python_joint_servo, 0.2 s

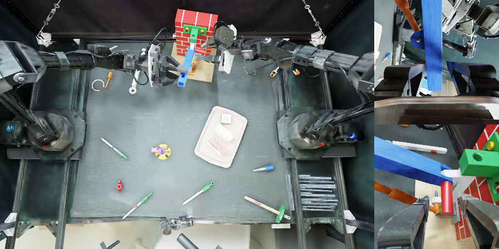R joints -46 -1 37 -81 -25 53, 264 -77 175, 25 83 -49, 96 -18 20, 31. L joints 38 14 32 57 -64 -145, 153 -9 220, -20 -98 1, 34 -6 94, 29. Camera -165 -10 877, 23 -1 -97, -1 -100 1
right.servo_j([-0.800, -0.015, 0.642, -1.414, -0.432, 0.919])
right.gripper.move(0.031)
left.servo_j([0.661, 0.243, 0.561, 0.996, -1.120, -2.526])
left.gripper.move(0.029)

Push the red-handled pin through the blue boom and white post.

right.servo_j([-0.815, -0.054, 0.665, -1.459, -0.432, 0.962])
right.gripper.move(0.033)
left.servo_j([0.676, 0.258, 0.560, 0.992, -1.119, -2.525])
left.gripper.move(0.000)
